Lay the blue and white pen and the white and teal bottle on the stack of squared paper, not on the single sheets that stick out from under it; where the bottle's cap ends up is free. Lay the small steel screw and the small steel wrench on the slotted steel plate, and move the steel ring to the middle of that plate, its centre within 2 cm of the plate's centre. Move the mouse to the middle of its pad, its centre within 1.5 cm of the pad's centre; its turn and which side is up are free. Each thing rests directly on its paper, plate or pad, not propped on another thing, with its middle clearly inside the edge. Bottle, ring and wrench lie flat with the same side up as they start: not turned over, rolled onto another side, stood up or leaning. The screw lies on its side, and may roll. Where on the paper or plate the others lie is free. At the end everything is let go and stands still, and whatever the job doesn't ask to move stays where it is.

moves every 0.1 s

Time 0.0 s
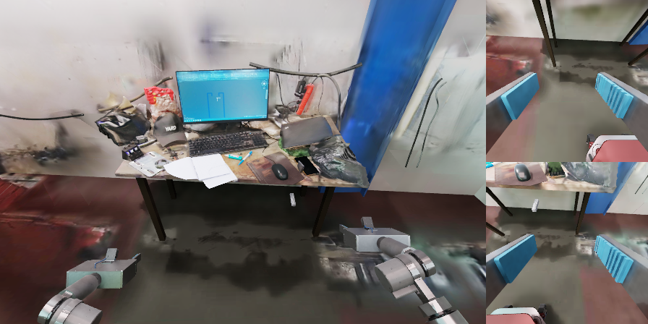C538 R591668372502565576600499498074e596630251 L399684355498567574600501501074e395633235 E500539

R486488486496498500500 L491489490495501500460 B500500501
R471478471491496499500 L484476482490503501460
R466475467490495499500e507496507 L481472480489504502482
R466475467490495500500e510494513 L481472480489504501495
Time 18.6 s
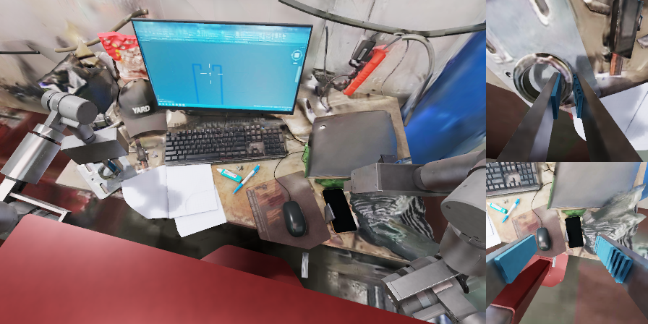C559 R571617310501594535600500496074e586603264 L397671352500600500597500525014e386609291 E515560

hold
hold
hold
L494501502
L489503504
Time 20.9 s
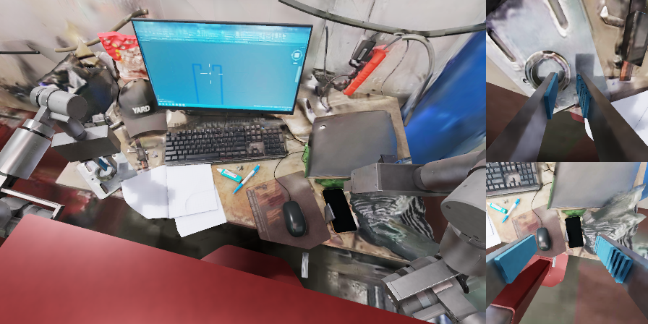C559 R571617310501594535600500496074e586603264 L391668354500600499598500522030e383606293 E515560

L524461514500517500521
L516477510500511500507
L504494503
hold
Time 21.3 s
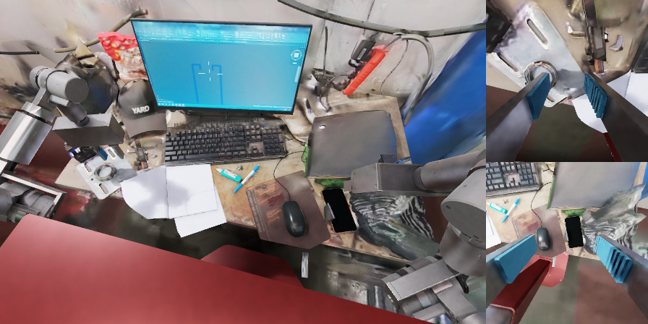C559 R571617310501594535600500496074e586603264 L397660357501600500600499509044e384603299 E515560

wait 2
L501500501500501500500e501500500
L505502503500506500500e502500502
L511505505500512500500e504499504
L516507508500517499500e506498507
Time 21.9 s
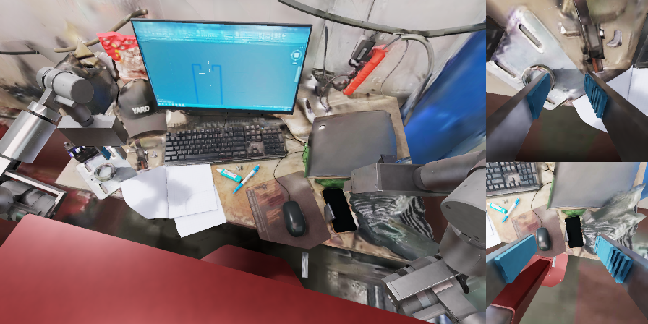C559 R571617310501594535600500496074e586603264 L399662358500600499600500497044e385603300 E515560

L519508510500522498500e507496510
L521508511500526499500e509495512
L523509512500528499500e511495513
L524509512500529499500e511494514
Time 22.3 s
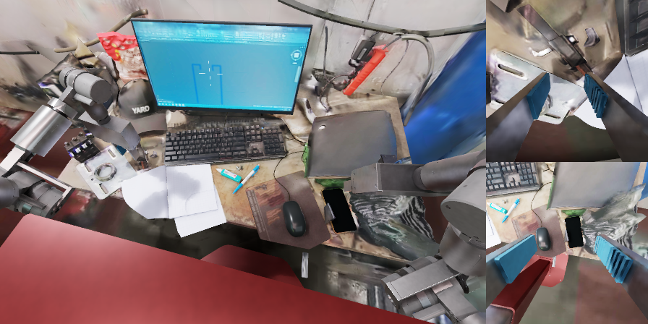C559 R571617310501594535600500496074e586603264 L408666363502600498591498458044e388601305 E515560

L524508512501530500500e511493514
L523508512501530500500e511493513
L520508512501528500500e511492513
L517506511501526500500e510492512
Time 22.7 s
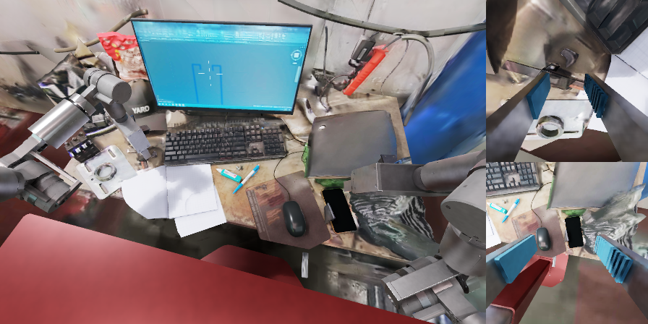C559 R571617310501594535600500496074e586603264 L417670368501600499564498423044e393598310 E515560

L515504510501523501500e510493511
L512503508501519501500e509494509
L509503506500514501500e506495506
L505501504500508500500e504496504
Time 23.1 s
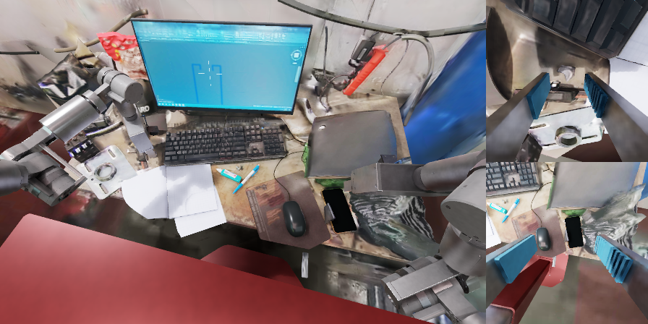C559 R571617310501594535600500496074e586603264 L421671371500600499543499410044e396596313 E515560

L502500502e501499501
hold
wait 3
L500501500
L500502500
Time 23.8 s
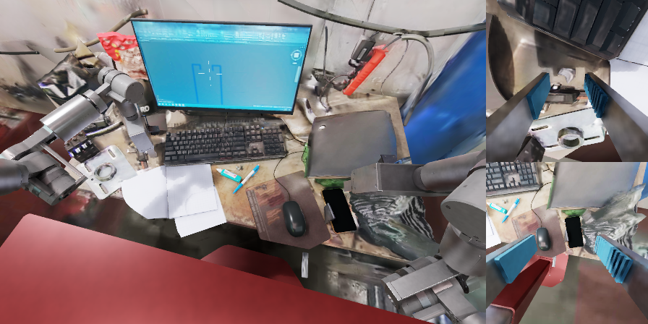C559 R571617310501594535600500496074e586603264 L421671372500600499542499409044e396596314 E515560

L500503500
L500503500
L499503500
L499503500
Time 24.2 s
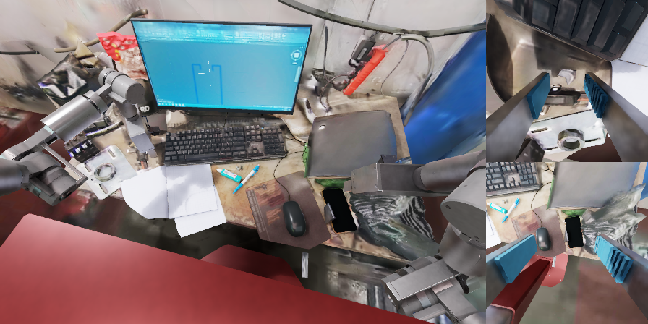C559 R571617310501594535600500496074e586603264 L421672372500600499542499409044e396596313 E515560

L500503500
L500503500
L500503500
L499503500
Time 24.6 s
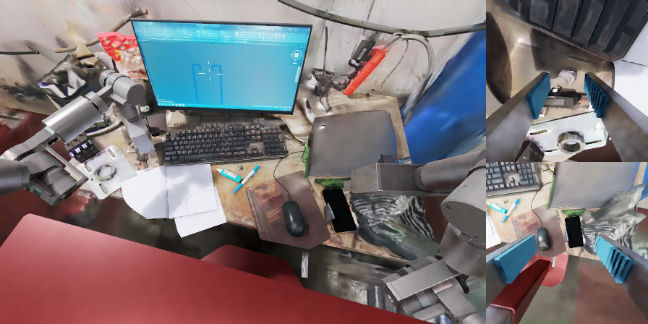C559 R571617310501594535600500496074e586603264 L421674372500600500542499409044e396596313 E515560

L499504500
L500504500
L500503500
L500503500
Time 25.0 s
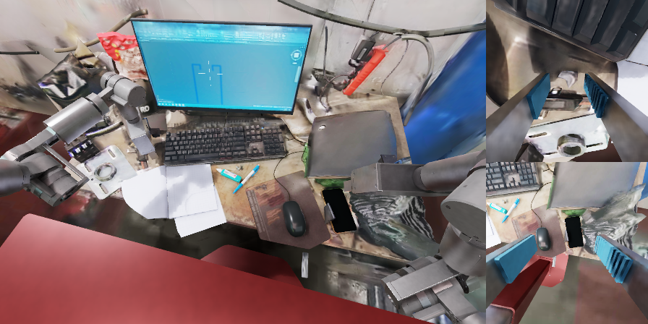C559 R571617310501594535600500496074e586603264 L421675372500600500542499409044e397596313 E515560

L500503500
L500503500
L500503500
L500503500
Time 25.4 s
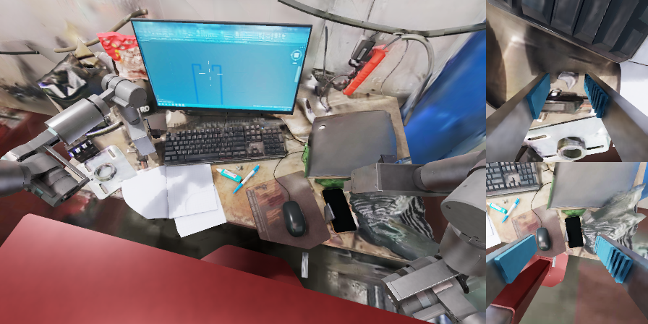C559 R571617310501594535600500496074e586603264 L421676372500600500542499409044e397597313 E515560

L500504500
L500504500
L500503500
L500503500
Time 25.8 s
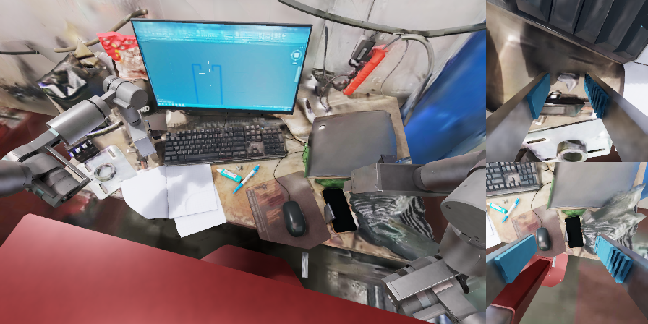C559 R571617310501594535600500496074e586603264 L421678372500600500542499409044e397597313 E515560

L500503500
L500503500
L500503500
L500503500
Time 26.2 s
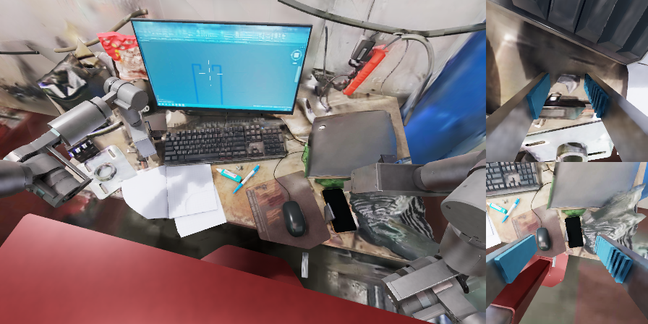C559 R571617310501594535600500496074e586603264 L421679372500600500542499409044e398597313 E515560

L500500500
L500500500
L500500499
L500499499
